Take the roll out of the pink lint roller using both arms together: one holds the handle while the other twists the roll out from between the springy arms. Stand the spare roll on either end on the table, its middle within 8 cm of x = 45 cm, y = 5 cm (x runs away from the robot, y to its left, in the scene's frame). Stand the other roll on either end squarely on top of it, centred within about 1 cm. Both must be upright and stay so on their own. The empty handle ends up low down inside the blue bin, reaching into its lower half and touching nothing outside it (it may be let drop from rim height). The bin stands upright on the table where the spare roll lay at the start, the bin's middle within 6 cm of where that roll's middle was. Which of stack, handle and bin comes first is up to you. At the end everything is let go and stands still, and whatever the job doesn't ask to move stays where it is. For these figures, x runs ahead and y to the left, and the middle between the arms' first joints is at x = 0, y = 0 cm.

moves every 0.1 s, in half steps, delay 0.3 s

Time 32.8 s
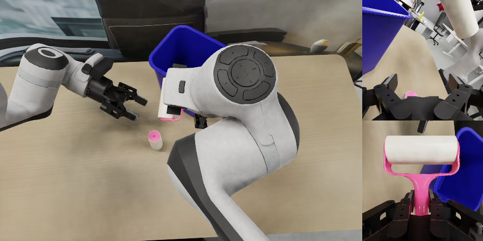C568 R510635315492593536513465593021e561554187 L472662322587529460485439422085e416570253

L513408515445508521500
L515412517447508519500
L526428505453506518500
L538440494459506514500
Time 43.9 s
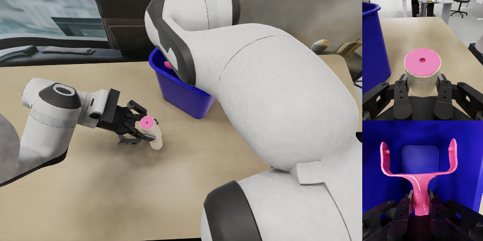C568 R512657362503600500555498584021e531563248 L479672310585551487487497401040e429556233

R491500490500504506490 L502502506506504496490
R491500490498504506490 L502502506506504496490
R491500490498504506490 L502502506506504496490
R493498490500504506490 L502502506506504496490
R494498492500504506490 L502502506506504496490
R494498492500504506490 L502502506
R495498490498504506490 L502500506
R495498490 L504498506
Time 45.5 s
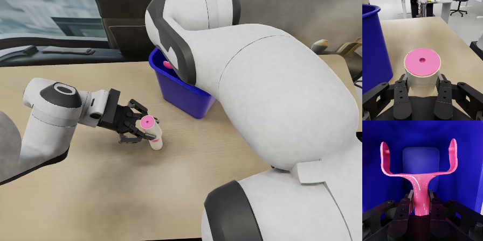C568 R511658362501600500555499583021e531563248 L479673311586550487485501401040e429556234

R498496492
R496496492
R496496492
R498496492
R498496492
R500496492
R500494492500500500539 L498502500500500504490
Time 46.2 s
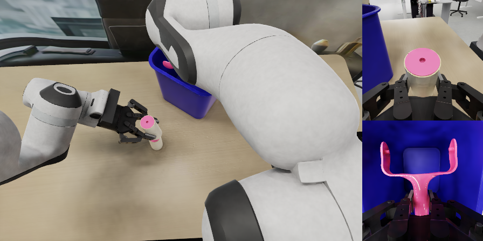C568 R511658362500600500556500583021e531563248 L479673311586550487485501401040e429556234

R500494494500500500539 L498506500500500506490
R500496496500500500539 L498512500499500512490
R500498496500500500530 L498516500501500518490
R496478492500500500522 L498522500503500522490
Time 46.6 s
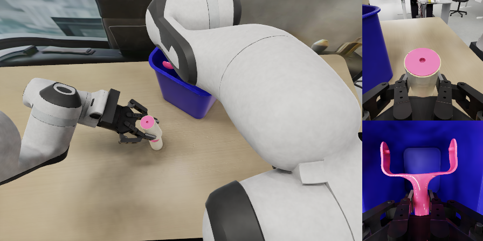C568 R510658362500600500556500583026e531563248 L479673311586550487485500401040e429556234

R491456488500500500513 L496524500503500524490
R476442469502500498505 L496522498503500522490
R462434452502500496500 L494520496503500518490
R463442448502498492500 L494516494503500516490
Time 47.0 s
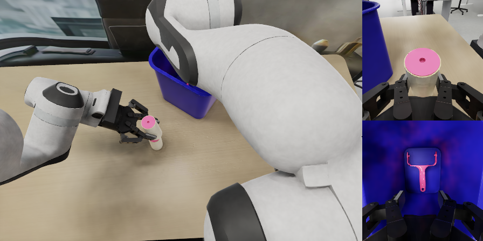C568 R510656361499600500556500583058e532562247 L479674311584553487485500401040e429556234

R457464434504498490500 L492516492503500514490
R454484428507498488500 L492516492501500512490
R456500426509498488500 L493516490501500512490
R463524440509498488500 L495518490501500512490
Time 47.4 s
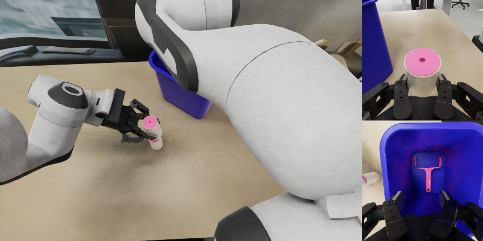C568 R504647357498600502556499583060e533559241 L480676312582556488486500401040e430556234

R476538457510498491500 L495518490501500512490
R487546471508498492500 L494518492502502510490
R499546486506500492500 L494518492502502510490
R506540498506500494500 L494518492502502510490
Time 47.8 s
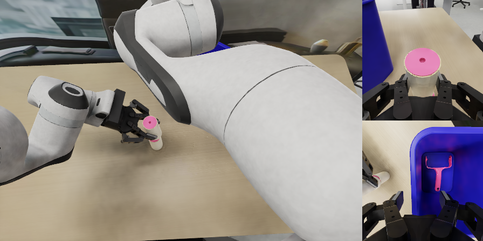C568 R496647346502600504556496583060e534556235 L479676312582557488486500401040e430556234

R508532504506498494500 L496518492502500510490
R507526510506498496500 L496518494502500510490
R505524510504498494500 L496518494502500510490
R505518512504498494500 L496516494502500510490
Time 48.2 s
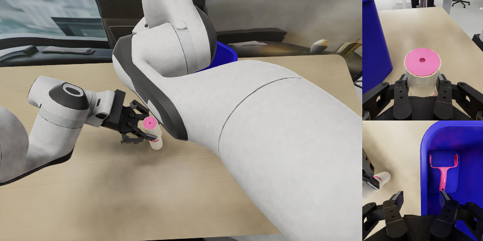C568 R494654343503600505556494583060e534556233 L479677312581557488486500401040e430556234

R505520514504498494500 L496516494502502510490
R505522516504498494500 L496518494502502510490
R505524518504498494500 L496518494502502510490
R505522518504498494500 L496518494502500508490
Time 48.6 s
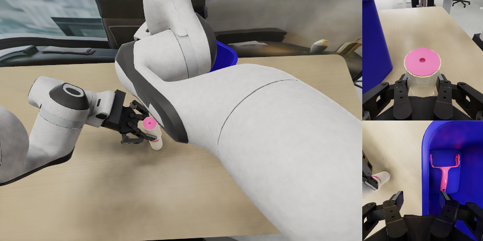C568 R495656342503600505556494583060e534556233 L479677312581557488486500401040e430556234

R505516518504498496500 L496516494502500508490
R505512518504498496500 L496516494502500508490
R505510516504498496500 L496516496502500508490
R505508516504498496500 L496514496502500508490
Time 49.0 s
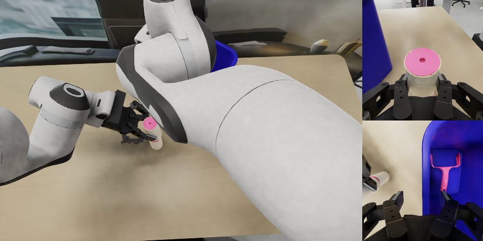C568 R495658342503600505556494583060e534556234 L479677311581557488486499401040e430557234

R505508516504498496500 L496514496502500508490
R505508516504498496500 L496514496504500508490
R505508516504498496500 L496514496504500508490
R505508514504498494500 L496514496504500508490
R505508510 L496514496502500508490
R502504506 L496514496502500508490
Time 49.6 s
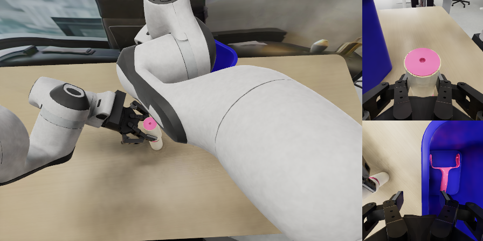C568 R495658343503600506556493583060e533556234 L479677311581557488486499401040e430557234

R500502504 L496512494502502508490
R500498504 L496510494502502508490
R500498504 L496510494502502508490
L498510494502502506490
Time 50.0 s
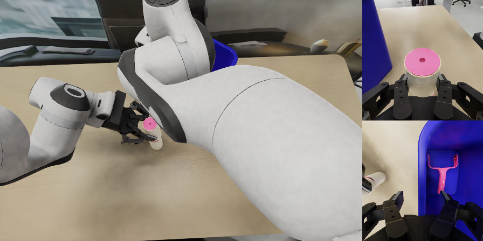C568 R495659344504600507555492583060e533556234 L479678311581558488486499401040e430557234

L498508494502502506490
L498508494502502506490
L496508494502500506490
L496508494502500506490
L496508494502500506490
L496508494502500506490
L496508496502502506490
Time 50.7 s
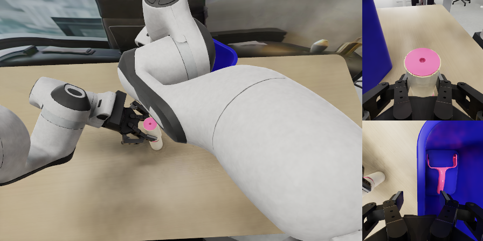C568 R496659344505600508555491583060e533556235 L479678311580558488486500401040e430557234

L498506494
L498502496
L498502496
L498502496
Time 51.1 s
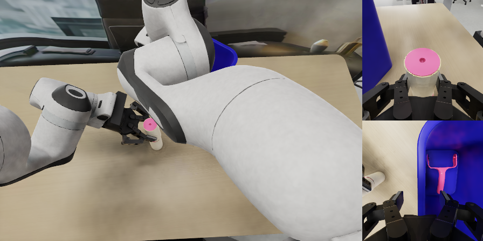C568 R495659344505600508555491583060e533556234 L479679311580559488486500401040e430557234

L498502496
L498502496
L498500496
L498500498
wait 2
R500500498498500500460 L498500498500500502540
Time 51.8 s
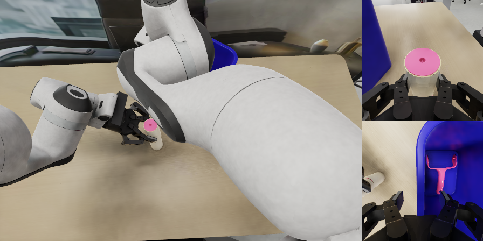C568 R495659344505600508555491583060e533556235 L479679311579560488485500401040e430557234

R500500498498500500460 L498498498500500502540
R500500498498500500460 L498498498500500502540
R500500498498500500460 L498498498500500502537
R500500498498500500461 L478484501500500502528
R500498496498500500470 L458468504500498502520
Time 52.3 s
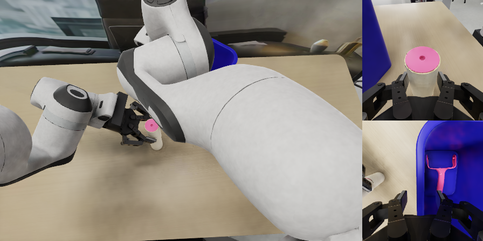C568 R495659344505600508555491583043e533556235 L479679311579560488485500401052e430557234

R500498496498500500479 L424442506500498500512
R500498498500500502488 L396420507
R494474498500500502489 L376414488498490496500
R488450495498500500490 L369418469498484494500
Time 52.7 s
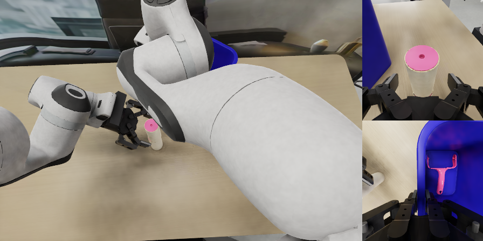C568 R495659345505600508555491583011e533557235 L476678311578562488485500401083e430556233

R448438493498486502493 L375436442496478494500
R410428492500472502493 L382454416496476494500
R376440490502456502493 L387464400498474494500
R358458487502448502493 L391468394500474492500
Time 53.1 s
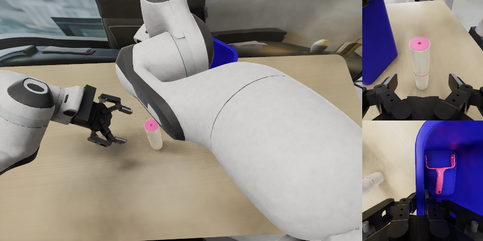C568 R495657345506600507555491583008e532557235 L458669311578562493490501401085e430553225

R356476487500444502493 L391468394502474492500
R358488487500442502493 L393466397502474492500
R363492485500442502493 L393466399504472492500
R363490481500442502493 L395466401504472492500
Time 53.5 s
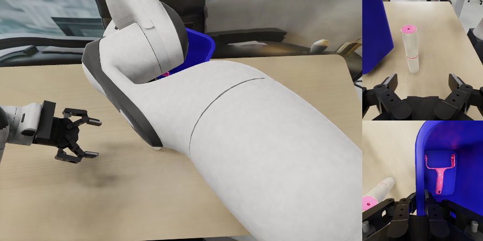C568 R478650342504600508539491592008e529557235 L439665299579561503504499400085e432551214

R363490471498442502493 L395466403504472492500
R364488465500442502493 L395466403504474492500
R364488457500442502493 L402468411504476492500
R366488453500440502493 L410470417504478492500
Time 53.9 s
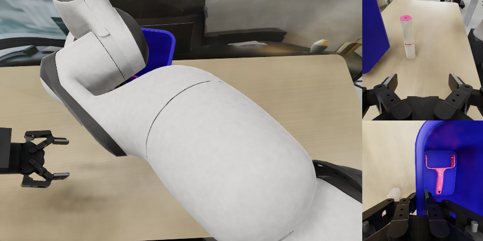C568 R457650338502600509512491599008e523560237 L421662285578561515519499402085e434550204

R366488451500440500493 L433474437504484494500
R368488453502440500493 L450476451504488494500
R374490460502444500493 L475480473504494494500
R382490462502448502493 L491482486504500494500
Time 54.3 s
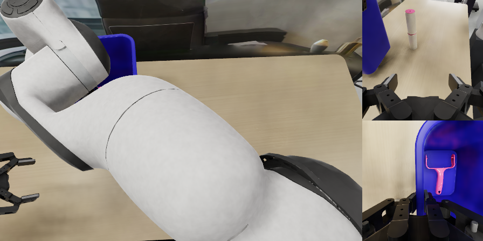C568 R436651330499600508484492598008e517563239 L405659272576560526533499406085e435550199

R395490471502454502493 L498484494504502494500
R407488475502458502493 L500484496504504494500
R421486482502464502493 L500484496504504494500
R427484484502466502493 L500484496504504494500
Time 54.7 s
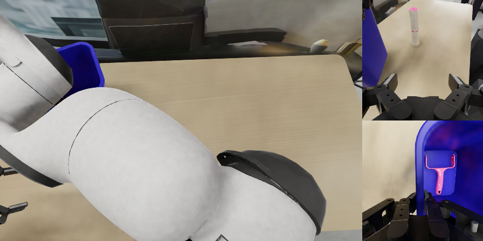C568 R418652321497600507459492591008e511567241 L400659268574560530538499408085e436550198

R436484489502470502493 L500484496504504494500
R440486489502472502493 L500486496504504494500
R450494492502478502493 L498488496504502496500
R458502494502482502493 L494492496
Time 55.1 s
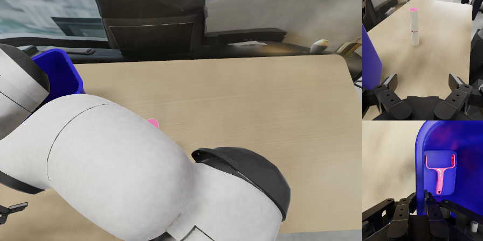C568 R407653316496600506444492583008e505571243 L400658268574560530538499407085e436550198

R468506498502486502493 L496496496
R476508503502488502493 L496496496
R482506505502492504493 L496496498
R484504505502492504493 L498496498
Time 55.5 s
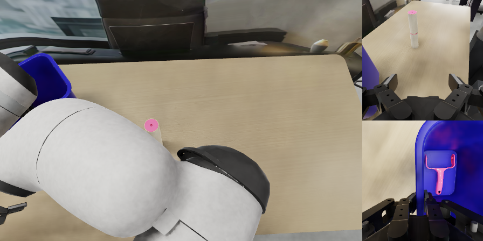C568 R401655314496600506438493578008e502574244 L401657268575559530537500407085e436550198

R484502507504494506493 L498496498
R484506505504494506493 L498496498
R482512505504494506493 L498496498
R484518503502494504493 L498496498
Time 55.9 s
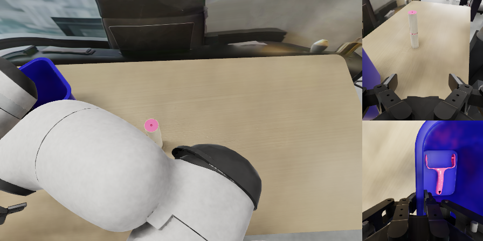C568 R400658313497600505436494577008e501576245 L401657268575559530537500407085e436551197

R486516503502494504493 L496496498
R486512503502494504493 L496498498
R488508503502494504493
R488508503502494504493
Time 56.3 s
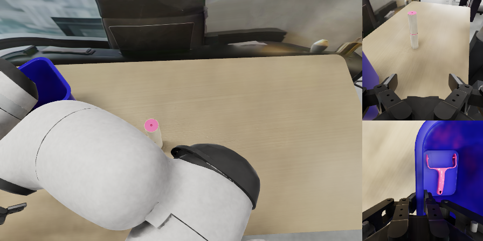C568 R399659313496600505436493577007e500576245 L401657268576558530537500407085e436551197

R488508503502494504493
R488508503502494504493
R488508503502494504493
R488508503502494504493
R490506502502496504493
R494504502
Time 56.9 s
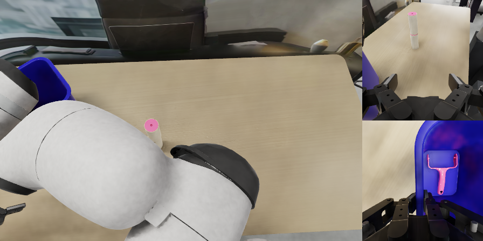C568 R399660314496600506436493577007e500576245 L400656267576558530537500407085e436551197

hold
hold
hold
hold
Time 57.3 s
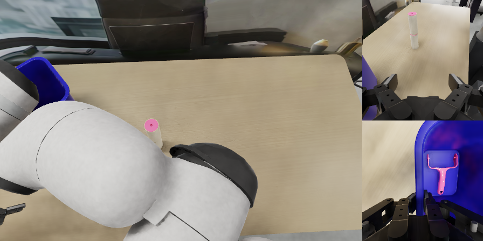C568 R398660314495600506435492575007e500577246 L400657267576558530537500407085e435550198

R498502498500498502540
R498502498500498502540
R498502498500498502540
R504498498500500500540
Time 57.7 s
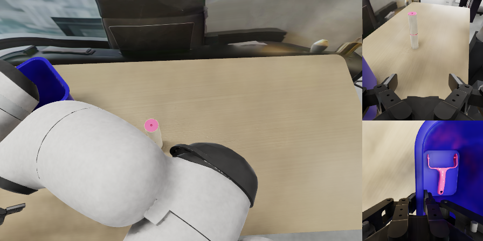C568 R398660314495600506435492575008e500577246 L400657267576558530537500407085e435550198

R508472498500500500534
R510450497500500500526
R512416495500502498517
R518388491500502498509
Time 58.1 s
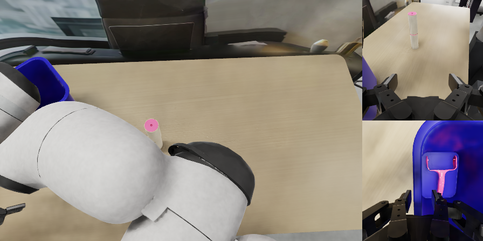C568 R396662314494600506434491575039e500577246 L400657267576558530537500407085e435550198

R523376487
R525374485
R525398485
R523420487
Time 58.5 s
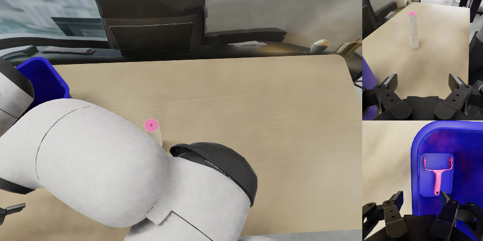C568 R396654314492599507434489575060e501576246 L400657267576558530537500407085e435550198

R521450487496500496500
R519470489496500496500
R517480489494500496500
R517482489494500496500
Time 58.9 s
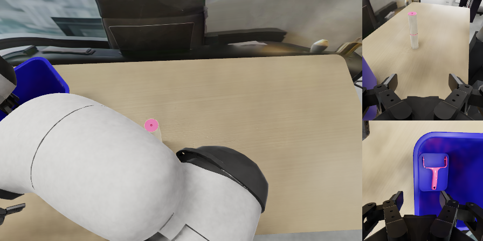C568 R397641314492599508434488575060e502574244 L400657267576558530537500407085e435550198

R517480489496500496500
R515480489496500496500
R515480487496502496500
R515480489496502496500
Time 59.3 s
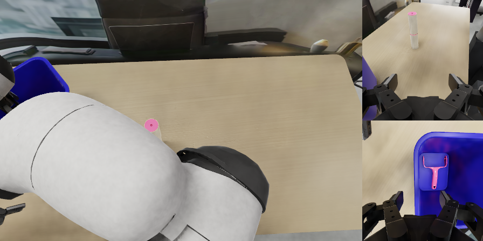C568 R397640314492599508434489574060e503573244 L400657267576558530537500407085e435550198

R515480489496502496500
R515480489496502496500
R515480489496502496500
R515480489496502496500
R512482491
R508486490
R504490492
R504496492
R502498494
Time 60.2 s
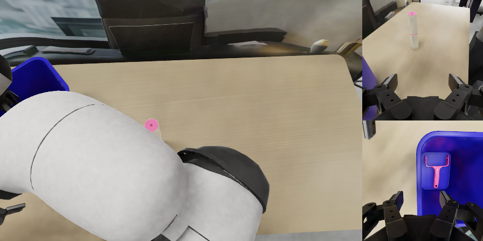C568 R398639313494600507434491575060e503573243 L400657267576558530537500407085e435550198

R502498494
R502498494
R502498494
R502498494
R502498494
R502498494
R500498496
R500500496
R500500496
R500500496
R500500496
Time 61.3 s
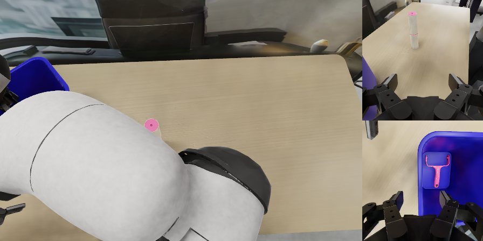C568 R399638313494600507434491575060e503573243 L400657267576558530537500407085e435550198

R500500496
hold
hold
hold
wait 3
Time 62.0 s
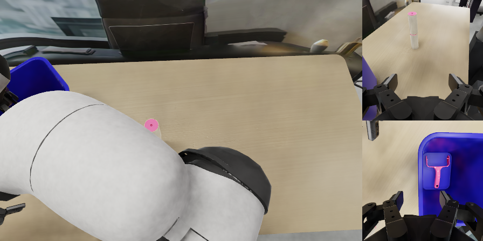C568 R399638313494600507434491575060e503573243 L400657267576558530537500407085e435550198

hold
hold
hold
hold
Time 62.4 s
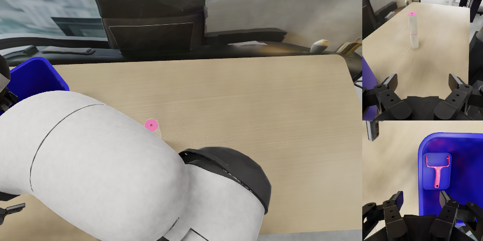C568 R399638313494600506435491575060e503573243 L400657267576558530537500407085e435550198

done
